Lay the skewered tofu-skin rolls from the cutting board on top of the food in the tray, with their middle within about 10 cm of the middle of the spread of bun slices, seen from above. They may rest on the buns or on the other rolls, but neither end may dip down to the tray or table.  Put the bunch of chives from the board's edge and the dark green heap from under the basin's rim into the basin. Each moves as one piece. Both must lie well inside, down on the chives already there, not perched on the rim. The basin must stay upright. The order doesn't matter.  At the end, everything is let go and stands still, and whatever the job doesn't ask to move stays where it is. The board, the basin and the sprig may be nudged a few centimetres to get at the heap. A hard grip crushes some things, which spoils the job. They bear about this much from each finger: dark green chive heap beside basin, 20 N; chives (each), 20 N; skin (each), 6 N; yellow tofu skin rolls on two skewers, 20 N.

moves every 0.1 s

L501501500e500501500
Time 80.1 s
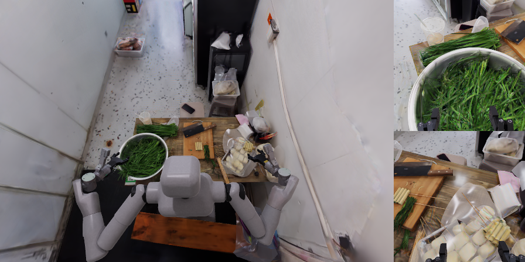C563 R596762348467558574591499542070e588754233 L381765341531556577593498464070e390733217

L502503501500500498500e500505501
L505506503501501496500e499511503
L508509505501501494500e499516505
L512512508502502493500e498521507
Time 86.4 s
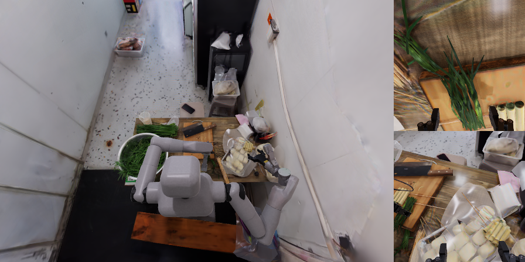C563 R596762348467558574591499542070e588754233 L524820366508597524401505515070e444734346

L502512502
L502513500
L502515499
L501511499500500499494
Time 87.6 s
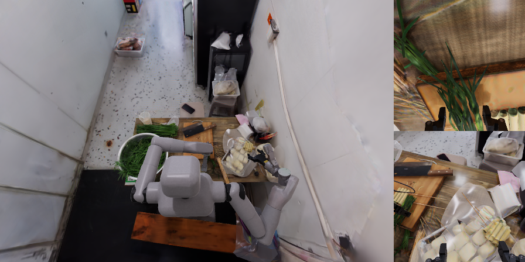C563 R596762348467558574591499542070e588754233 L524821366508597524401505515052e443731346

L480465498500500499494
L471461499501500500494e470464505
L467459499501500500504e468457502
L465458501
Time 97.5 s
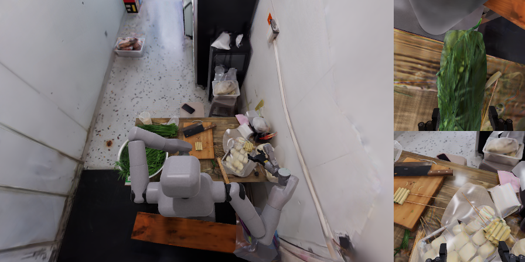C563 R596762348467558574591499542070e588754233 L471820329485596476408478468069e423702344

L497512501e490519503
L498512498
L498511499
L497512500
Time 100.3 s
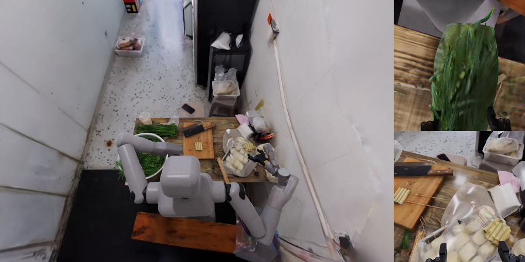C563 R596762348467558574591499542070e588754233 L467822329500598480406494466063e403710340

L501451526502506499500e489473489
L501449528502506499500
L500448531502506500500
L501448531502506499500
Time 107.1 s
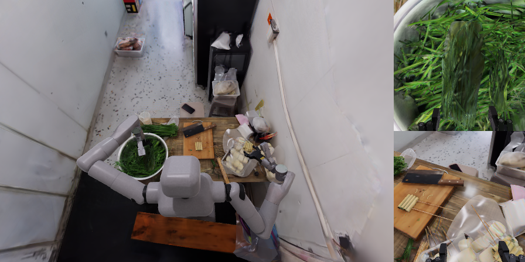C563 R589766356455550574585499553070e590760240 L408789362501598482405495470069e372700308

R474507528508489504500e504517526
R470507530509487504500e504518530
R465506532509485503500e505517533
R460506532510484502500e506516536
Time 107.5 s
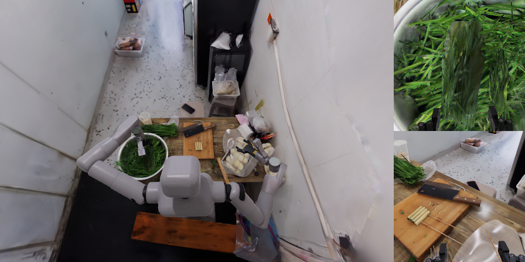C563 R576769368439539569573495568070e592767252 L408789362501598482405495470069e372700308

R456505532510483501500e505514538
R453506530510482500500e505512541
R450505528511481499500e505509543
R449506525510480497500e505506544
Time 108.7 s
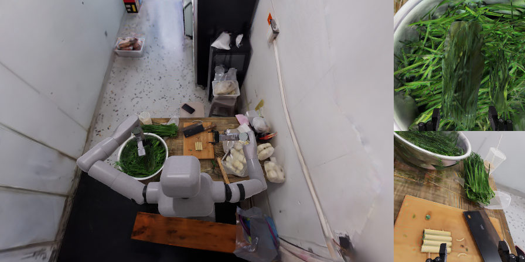C563 R524787387411544515492454589070e597765299 L408789362501598482405495470069e372700308

R492518503508485487500e504482529
R499520502508486487500e504481526
R505519503507487488500e503481523
R509517504506488488500e503481521
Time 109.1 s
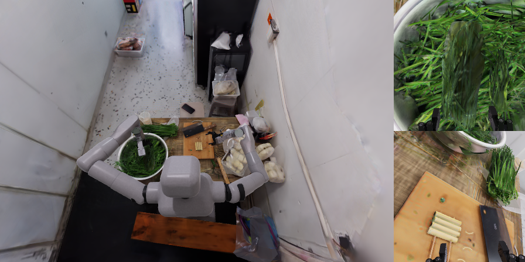C563 R523796386419558502466449579070e598758309 L408789362501598482405495470069e372700308

R512515504505490488500e502482518
R514512504504492490500e502484514
R514510503503493492500e502487511
R513508503503494493500e502489509
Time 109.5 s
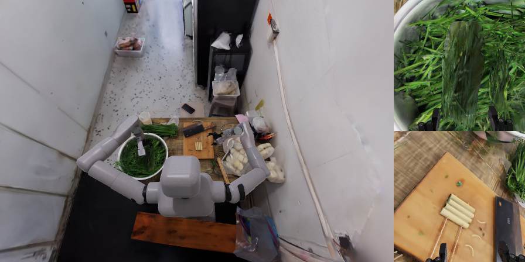C563 R528801387427568496450451572070e599753314 L408789362501598482405495470069e372700308

R510506503502496495500e501492506
R507503502501498497500e501495503
R504501501e501497501
R502500500
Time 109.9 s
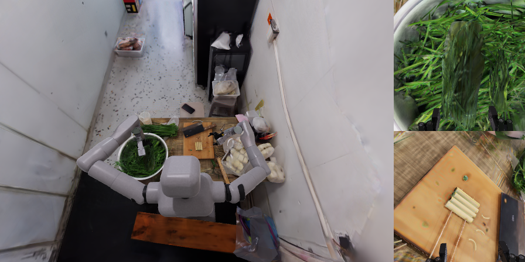C563 R530802388429571495447452569070e599751316 L408789362501598482405495470069e372700308

hold
hold
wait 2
R497501500500499499500e499500502
R488505498501496498500e495499507
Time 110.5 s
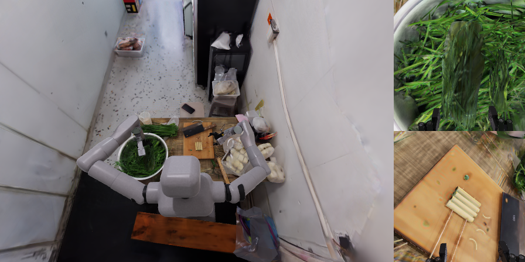C563 R529803387431572495445452569070e599750317 L408789362501598482405495470069e372700308

R476508496502492497500e490499514
R465510494502487495500e484497522
R458512493503484493500e479494528
R456513492505481491500e475490532
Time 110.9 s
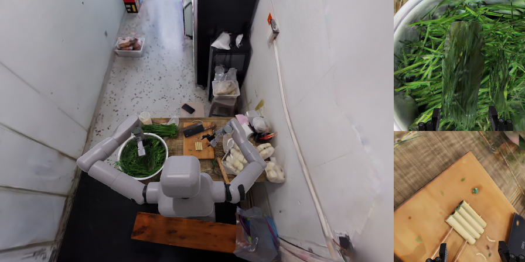C563 R516809384440578485429456555070e592748325 L408789362501598482405495470069e372700308

R459513491507478489500e472485534
R464513493509477487500e470480534
R472512496510477485500e468476533
R482511499510477484500e467472531
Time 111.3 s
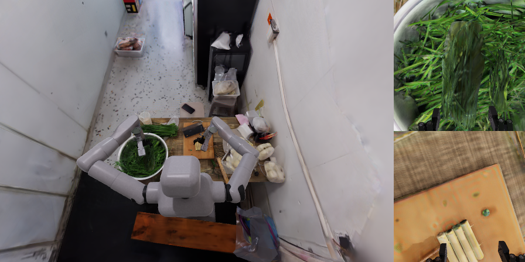C563 R504816380463590478408468524070e581741338 L408789362501598482405495470069e372700308

R492509505511478483500e467470527
R501506510512480482500e469469522
R505502513511483483500e473471517
R508499515509486486500e477474513
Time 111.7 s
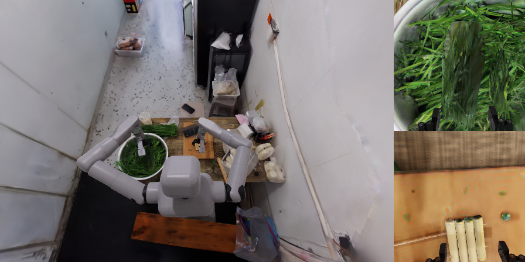C563 R505820383492599486401491495070e570730346 L408789362501598482405495470069e372700308

R508497514507490489500e483480508
R506497510505494493500e490487505
R502498504503498497500e496494502
hold
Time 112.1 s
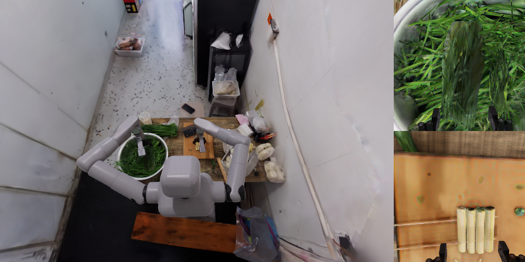C563 R507819386501600491401500487070e565725348 L408789362501598482405495470069e372700308

hold
hold
hold
R498504499
R497508497
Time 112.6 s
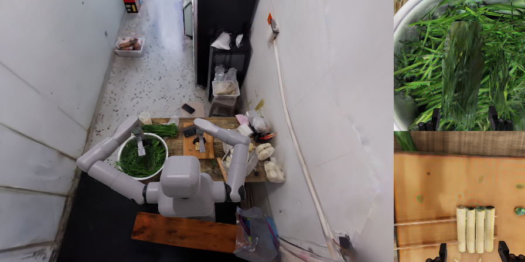C563 R507819387501600492401500488070e565725348 L408789362501598482405495470069e372700308

R496511494
R496511494e494496502
R497512495e493495502
R499509499
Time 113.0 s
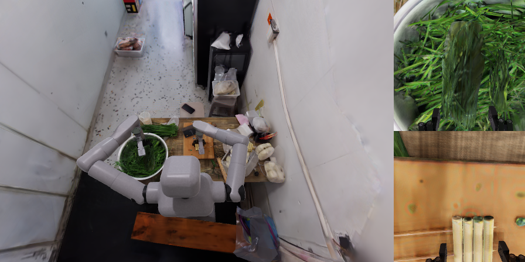C563 R506824385501600492401500488070e563725349 L408789362501598482405495470069e372700308

R499510500
R498512499
R499509498499500500494
R499505498499500501494
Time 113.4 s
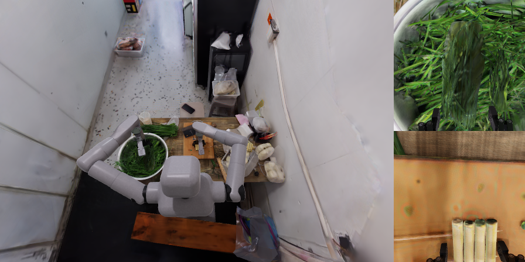C563 R506827385501600492401500488067e562726349 L408789362501598482405495470069e372700308

R499503498499499501488
R499502499500500500488e497497501
R499501499500500500488e497496501
R499500499500500500488
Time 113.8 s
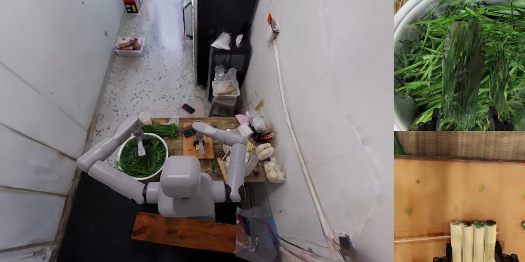C563 R506828385501600492401500488053e562725349 L408789362501598482405495470069e372700308

R499493499500500500490
R499485498499500500493
R507476499500500500495
R514471499501500501495
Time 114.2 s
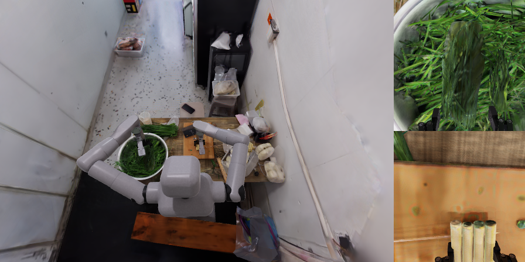C563 R508822383501600490401500487050e565721348 L408789362501598482405495470069e372700308

R524468498501500501495
R531466497501500500505e529469490
R534466496e529467487
R535466496
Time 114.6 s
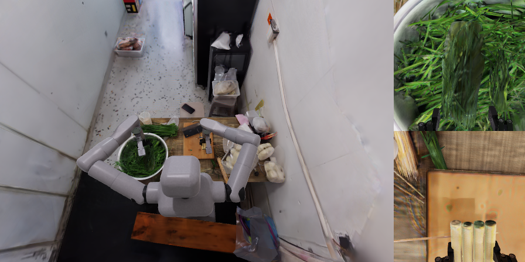C563 R520809381501600491401500487050e576712345 L408789362501598482405495470069e372700308

R521479498
R507492501
hold
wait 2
R505501499499502501500e505502497
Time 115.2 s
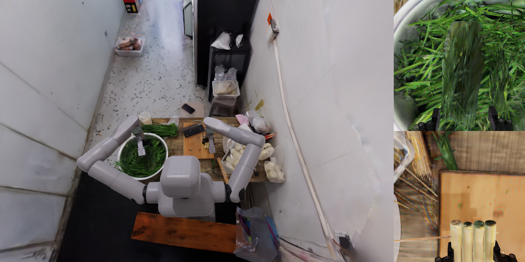C563 R524805381501600491401500487050e581709341 L408789362501598482405495470069e372700308

R518505499499507502500e518509491
R537512498499514503500e534517480
R555517494499520504500e547523469
R570520488498524503500e552524457
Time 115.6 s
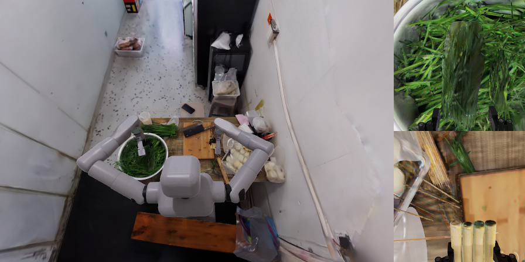C563 R540810380495599491400496508050e594715332 L408789362501598482405495470069e372700308

R581521482498526501500e551522448
R585519477499526499500e545517444
R580515472499524497500e536510445
R565510474499519497500e526505454
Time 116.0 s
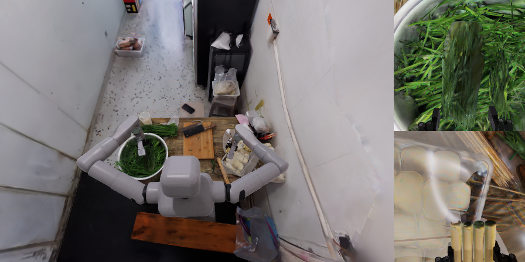C563 R572816371495600492409498541050e610721313 L408789362501598482405495470069e372700308

R540505482500512498500e515501471
R517502492500505499500e506500487
R503501498
hold
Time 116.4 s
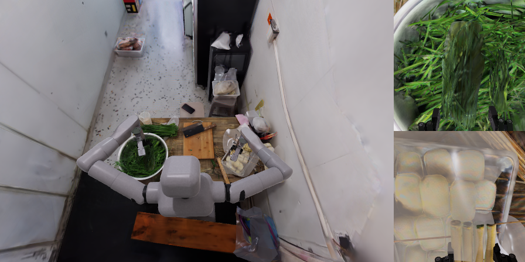C563 R579817368495600492412500547050e613721307 L408789362501598482405495470069e372700308

hold
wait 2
R500504500
R500508500
R499511500
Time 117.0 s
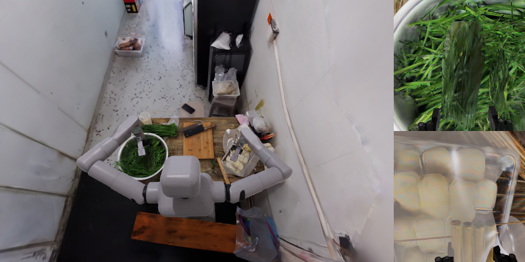C563 R579819368495600493412499547050e613722307 L408789362501598482405495470069e372700308

R499512499
R500512498
R500512498
R500509499
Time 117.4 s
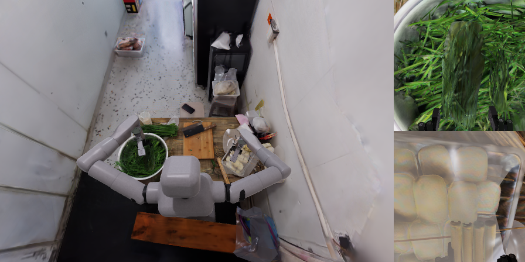C563 R579823368495600493412499547050e612723308 L408789362501598482405495470069e372700308

R500505499
R500502499500500500521
R500501499500500500521
R500499499500500500514e499494502
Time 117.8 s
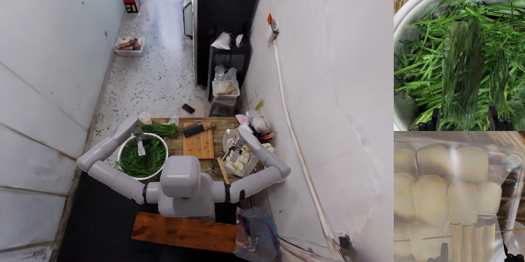C563 R579824368495600492412499547068e612723309 L408789362501598482405495470069e372700308

R500497499e500493502
R500486502
R499480502
R500470502
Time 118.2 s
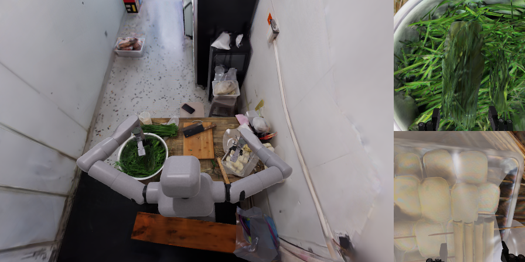C563 R579819367496600492412500547069e613720307 L408789362501598482405495470069e372700308

R500462503
R500454505
R500450504
R499468505
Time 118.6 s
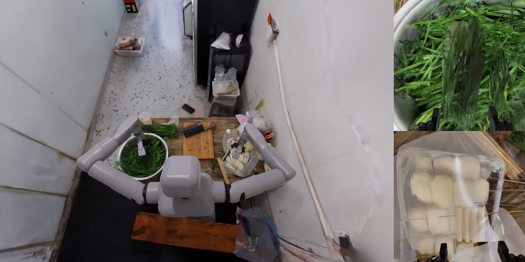C563 R579802367495600492412500547069e614717304 L408789362501598482405495470069e372700308

R500488505e500493500
Re499495501
R500498502
R499499501
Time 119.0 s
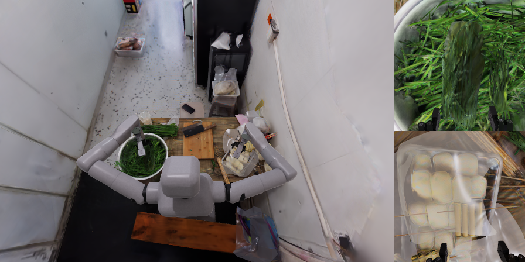C563 R580800368495600493412499547069e615715303 L408789362501598482405495470069e372700308

hold
hold
hold
hold
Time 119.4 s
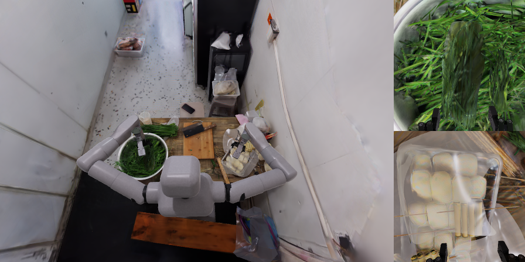C563 R579800368495600493412499547069e615715303 L408789362501598482405495470069e372700308

hold
hold
hold
hold
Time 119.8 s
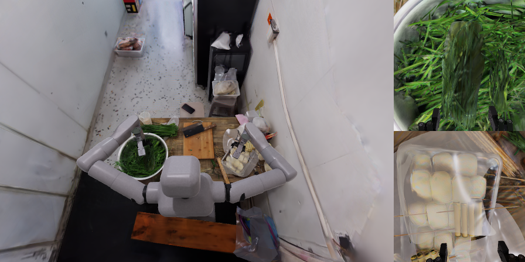C563 R579800368495600493412499547069e615715303 L408789362501598482405495470069e372700308

hold
hold
hold
hold
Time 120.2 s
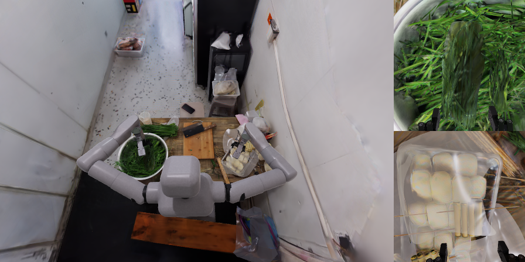C563 R579800368495600493412499547069e615715303 L408789362501598482405495470069e372700308

done
